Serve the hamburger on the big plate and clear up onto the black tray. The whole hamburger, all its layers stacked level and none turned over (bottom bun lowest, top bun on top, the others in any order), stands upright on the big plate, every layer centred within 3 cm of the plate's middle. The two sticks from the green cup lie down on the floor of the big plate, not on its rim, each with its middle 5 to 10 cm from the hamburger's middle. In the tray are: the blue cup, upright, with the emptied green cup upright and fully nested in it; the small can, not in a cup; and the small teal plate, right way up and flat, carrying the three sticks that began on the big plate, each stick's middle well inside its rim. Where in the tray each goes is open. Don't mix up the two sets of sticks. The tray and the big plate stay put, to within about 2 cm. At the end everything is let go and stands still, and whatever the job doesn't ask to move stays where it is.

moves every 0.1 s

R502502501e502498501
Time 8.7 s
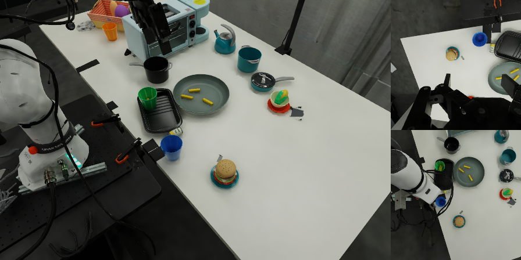C552 R481584377522597487449523583087e354528347

R508507505502499502500e510494504
R517516510504498504500e521487509
R528527516507496507500e536479514
R541539519509495509500e552472521
R551549519510496510500e567469527
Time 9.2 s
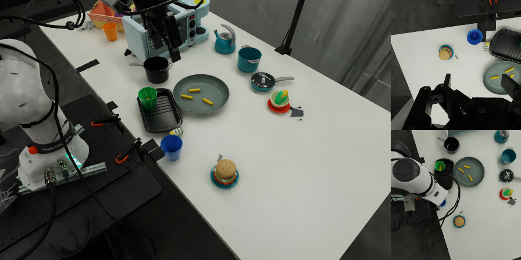C552 R487592381516598494446514583087e362524350

R560558516511497511500e581469533
R567568510511499510500e593473538
R571577501510501510500e602479541
R572586490507503508500e608489542
R570593479505505507500e610499542
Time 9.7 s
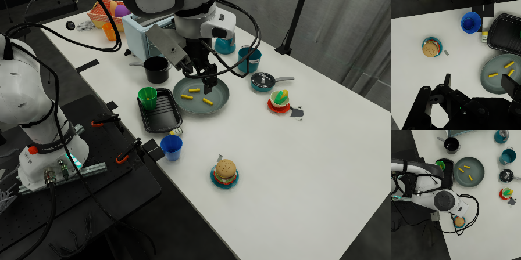C552 R506620384504600507446496584087e391516361

R566597468502506505500e609510541
R559598458500506504500e605520538
R551596451497506503500e598528533
R543590448495506501500e588534529
R535579449494505500500e576536526
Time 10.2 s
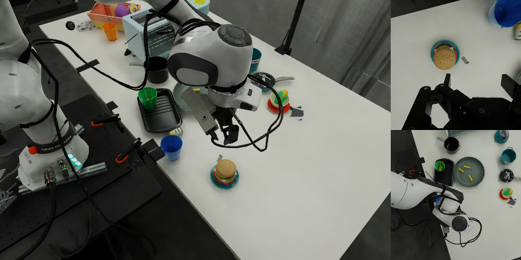C552 R521656367499600506455494589087e424522372

R528566454493504499500e562535522
R522550461494502499500e548530517
R518532473495501498500e532522512
R516515486497500498500e518514508
R514504494
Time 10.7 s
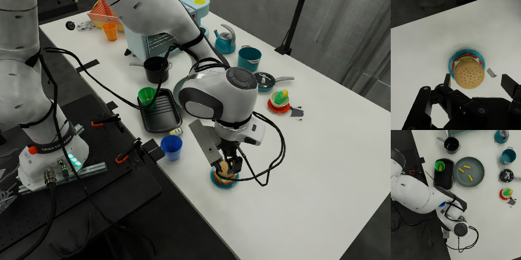C552 R525673355498600500458499591087e440531377

R512497499
R510496500
R508496500
R507497500
R506498500
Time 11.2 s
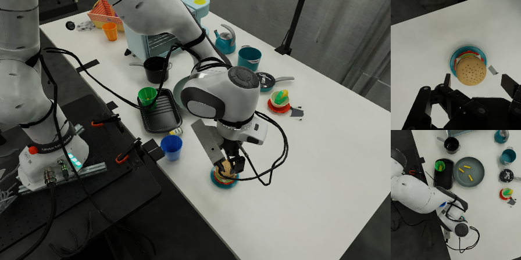C552 R527672355499600500458500591087e440531377

R504499499
R502500499
hold
hold
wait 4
R502508501
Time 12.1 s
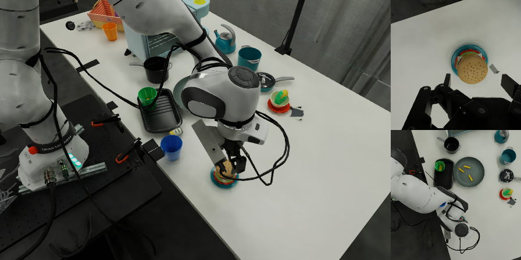C552 R528672355500600500458500591087e440531378

R504517501
R504527501
R504534502
R503537502
R503536501
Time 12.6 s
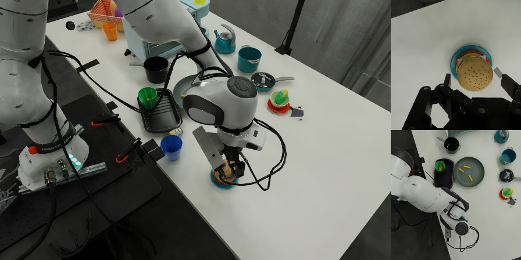C552 R528681355500600499458501591087e446536380

R503526500
R503521500
R503518501
R503513502
R503512503
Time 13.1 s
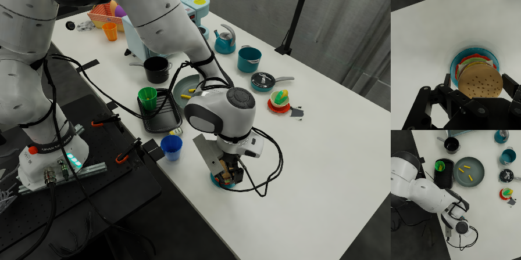C552 R528689354500600498458502591087e451541381

R502512503
R502511503
R502510503
R501510502
R500510503
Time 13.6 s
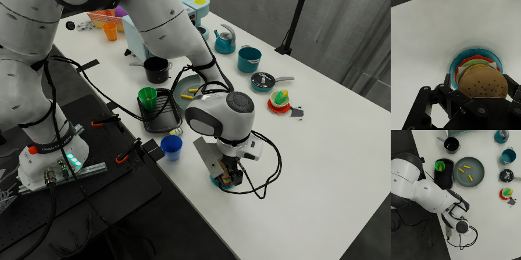C552 R528693354500600498458502591087e453543381

R499510503
R499508503
R500505503
R501502503
R501501503
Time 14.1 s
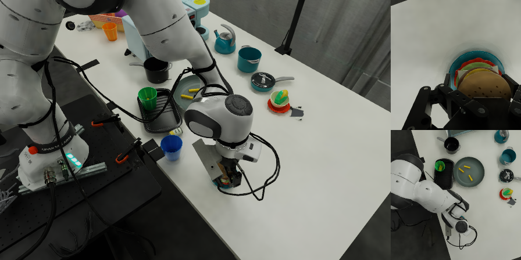C552 R528695354499600498458502591087e454545380

R501500503
R501500502
hold
R500499501501500500460
R499499502501500500460
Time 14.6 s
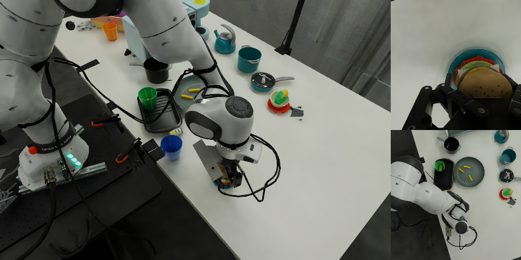C552 R529695355500600500458500591082e454545379

R499499502500500500460
R498499501500500500460
R498499501500500500460
R498499501500500500460
R498499501
R498499501
R498499501
R498499501
R498499501
R498499501
R498499500
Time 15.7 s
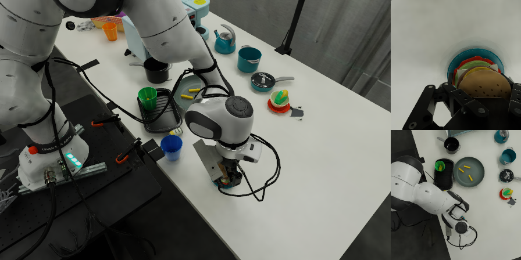C552 R528695355500600500458500591078e454544379

hold
hold
hold
hold
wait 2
R500489500
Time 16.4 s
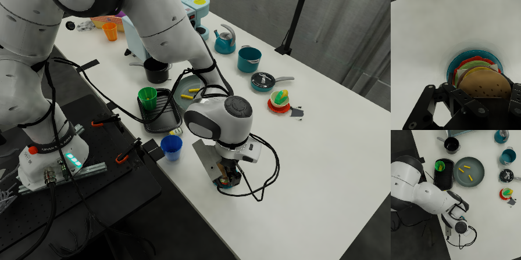C552 R528695355500600500458500591078e453544379

R498478501
R498476515500501500490
R496477528500502501490
R493484540500504502490
R491490546499505503490
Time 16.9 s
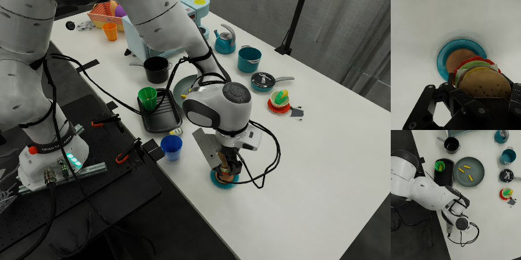C552 R529689364503600501459500591078e449540382

R490495546499506503490
R490497544498506503490
R491498541498506503490
R492498540498506503490
R493500539498506503490
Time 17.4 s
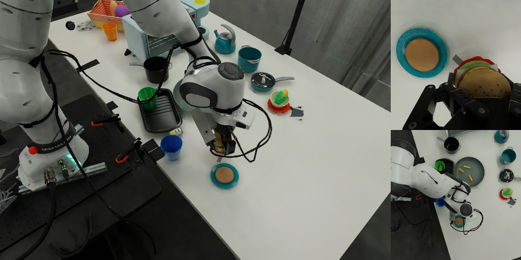C552 R526688383502600502464499593078e446539389

R493501539498506503490
R494503540498506503490
R494506540498507502490
R497508538498506502490
R499509534498506502490
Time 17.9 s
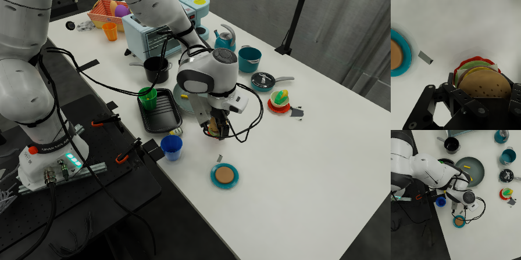C552 R524688398502600502469499595078e443539395

R502511528498505502490
R505510517498504502490
R507515509498503502490
R507519504498503502490
R507521502498503502490
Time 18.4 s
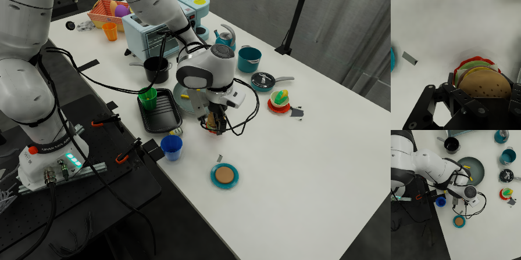C552 R522690406501600501472499596078e443541399

R507521503498502502490
R508520504
R509516503
R509515502
R508515502
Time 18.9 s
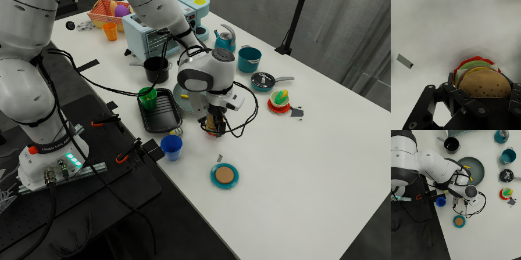C552 R522694406500600500472500596078e444543401

R508517501
R508515501
R508513501
R509510501
R509508501
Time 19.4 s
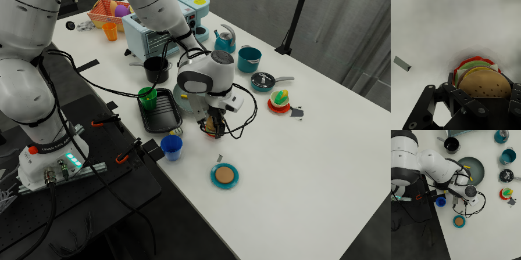C552 R521696406500600500472500596078e445544401

R509508501
R509508501
R508508500
R505506500
R502504500
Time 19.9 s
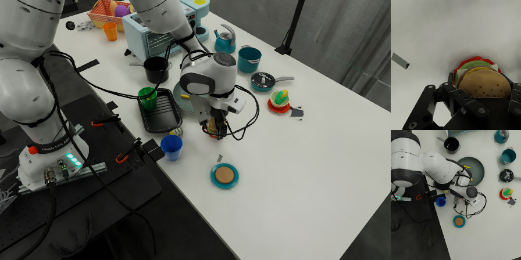C552 R524698406500600500473500596078e447546401

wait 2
R498500501
R498500500
R498500500
R498500500
R498500500
R498500500
R498500500
R498500500
R498500500500500500514
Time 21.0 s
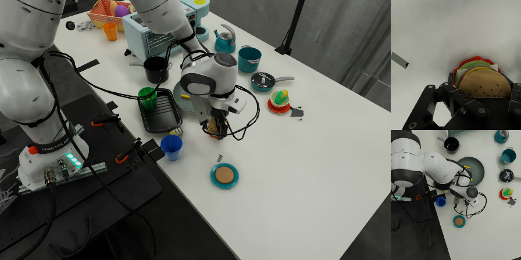C552 R524698406500600500474500596078e447547402

R498500500500500500510
R498500500500500500510
R498499500500500500505
hold
R500498498
R500498498
R500498498
R500498498
R500498498
R500498498
R498488498
R497478497
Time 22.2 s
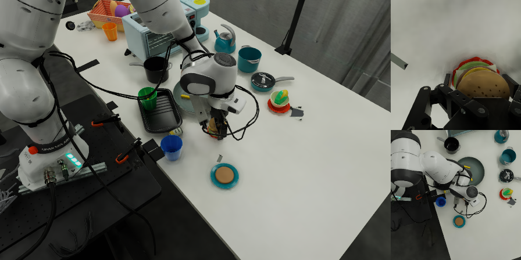C552 R524698406500600500474500597088e447546401

R498465497
R498454498500501500500
R497449496500502501494
R496448494500503501494
R495454483500504501500
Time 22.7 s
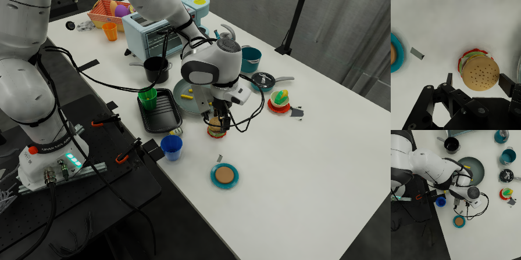C552 R526683404501600500476500597081e441538398

R495461474500504501500
R495473465500505501500
R496482460499505501500
R497491457499506501500
R499497456499505501500
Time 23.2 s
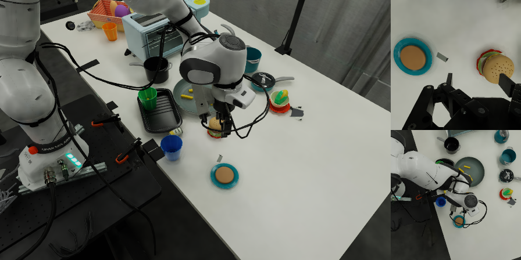C552 R526675390500600500485500599081e437533392

R500501456500505501500
R502504456500504500500
R503507457501504500500
R504510457501504500500
R506513458501504499500
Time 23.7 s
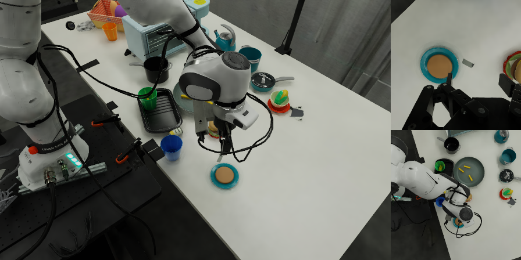C552 R525677373499600500494500600081e439533387

R507514461500504499500
R508513471
R510512476499502498500
R512511481
R514510482500501498500
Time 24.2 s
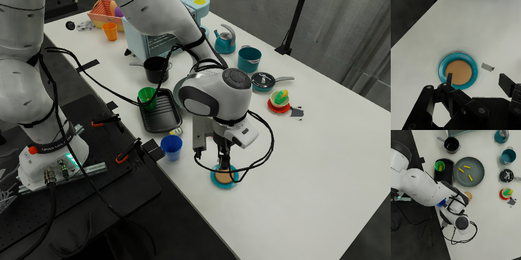C552 R524680362498600500500500600081e442534384

R514509483
R514508485
R513507490
R513507493500499498500
R513507494
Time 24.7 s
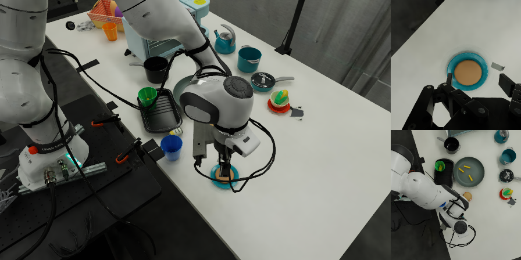C552 R524681357498600500501500600081e444536383

R513507493500499498500
R513507492
R512507493500499498500
R512506496
R512505499
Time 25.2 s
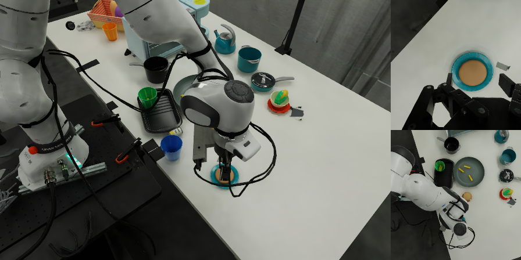C552 R525682354498600500503500600081e445536382

R512505500
R512504501
R511504500
R507504499
R504503499
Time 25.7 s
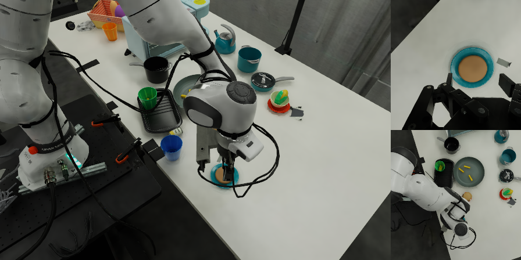C552 R527683354500600500501500600081e447538382

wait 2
R499498501
R499498501
R499498501
R499498501
R499498501
R499498501
R499498501
R499498501
R501505502
R503512503
R503521503
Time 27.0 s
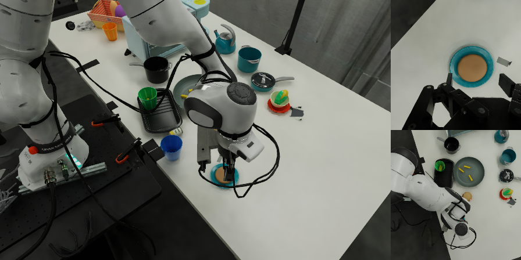C552 R528684355500600501501499600081e448539383

R503529501
R503532498
R503532496
R502528496
R501524496
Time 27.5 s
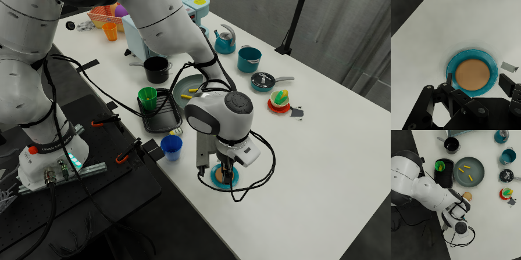C552 R527692356500600501502499600081e452543383

R502517497
R502511497
R503507497
R503506498
R503506498
R502506498
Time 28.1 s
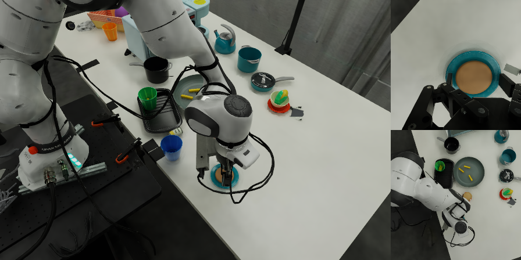C552 R527694356500600501501499600081e453545383

R502506498499500500460
R502505498499500500460
R501503499499500500460
R500500499500500500460
R497500499500500501460
